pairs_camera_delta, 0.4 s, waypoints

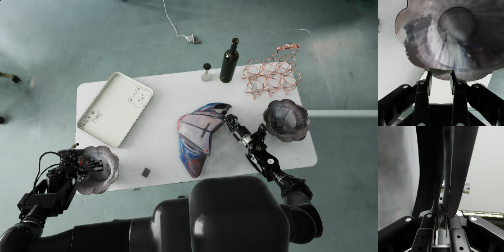R 177 -60 1175, -53 -72 45, -8 -48 -87, 10. L -402 160 1019, 7 -8 99, -100 2 8, 33. Camera 1166, -1 -31 -95

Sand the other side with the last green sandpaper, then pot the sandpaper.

R: position x=+1 y=+7 z=+7 rotation rx=-1.2 ry=+0.7 rz=-0.5 grip=-10 | L: position x=-33 y=+23 z=+30 rotation rx=+1.2 ry=-5.2 rz=-3.0 grip=-33
